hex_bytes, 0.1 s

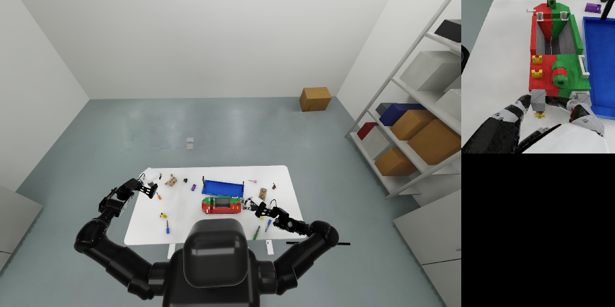R 107 1056 435, -84 54 -4, -3 3 100, 15, tips -1 129 191, -1 166 211, -15 121 160, -37 126 155, -59 132 151. L -434 956 550, 8 98 19, 39 -20 90, 29, tips 6 104 200, 7 167 213, 18 115 159, 40 119 155, 62 123 151. Camera 1141, 1 77 63, 100 -2 0

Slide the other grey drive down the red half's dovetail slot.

8058057FF800800800FFF800800800800800800800800800800800800800800800800800800800800800A8B800800800800800800800800800800800800800800800
